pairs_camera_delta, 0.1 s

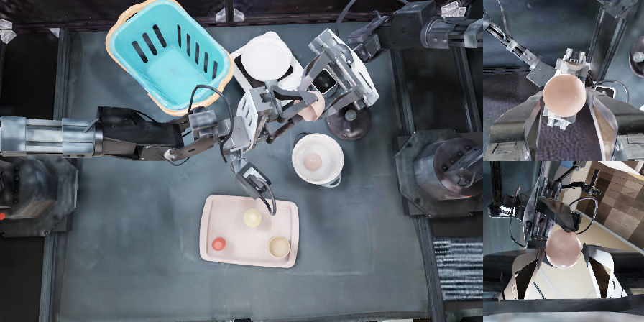R 119 -98 512, -68 66 -30, 66 74 14, 45. L 104 -87 504, 95 -22 21, -13 32 94, 46. Camera 739, 1 -20 -98

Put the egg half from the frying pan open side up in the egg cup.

R: position x=+0 y=+0 z=+0 rotation rx=+0.0 ry=-0.1 rz=+0.0 grip=-8 | L: position x=+0 y=+0 z=+0 grip=-10
